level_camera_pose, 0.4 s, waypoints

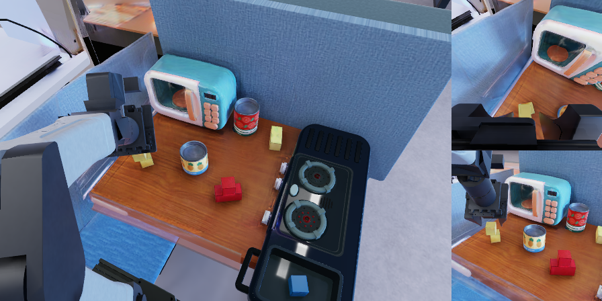R -205 523 414, -8 74 66, 99 -2 13, 58. Camera 592, 0 79 62, 100 0 0
R449631353492574566599498513058

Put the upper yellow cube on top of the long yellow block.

R447636356487575565598499520049
